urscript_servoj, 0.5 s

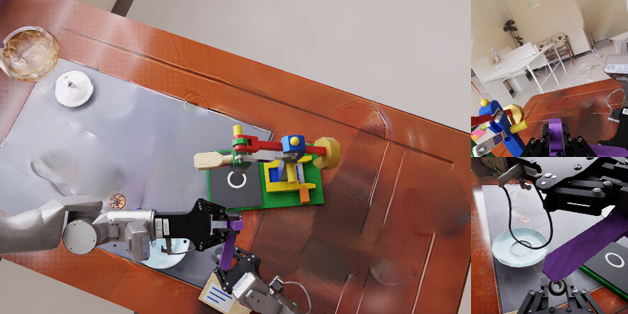R joints 25 51 -90 -107 23 -9 -11, 264 34 63, 40 84 -35, 91 -39 11, 22. L joints -33 61 90 -106 -13 -37 11, 307 25 188, 36 -93 3, -86 -34 -39, 16. Camera 149 -37 1093, 29 11 -95, 35 -94 0
servoj([0.4299, 0.8873, -1.5664, -1.8644, 0.3934, -0.1492, -0.1910]) # right
rq_move(176) # right
servoj([-0.5760, 1.0697, 1.5648, -1.8521, -0.2240, -0.6503, 0.1860]) # left
rq_move(198) # left

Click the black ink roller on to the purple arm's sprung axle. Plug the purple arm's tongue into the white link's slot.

servoj([0.4333, 0.8886, -1.5661, -1.8615, 0.3932, -0.1608, -0.1727]) # right
rq_move(230) # right
servoj([-0.5564, 1.0454, 1.5544, -1.8412, -0.2172, -0.6516, 0.2000]) # left
rq_move(255) # left
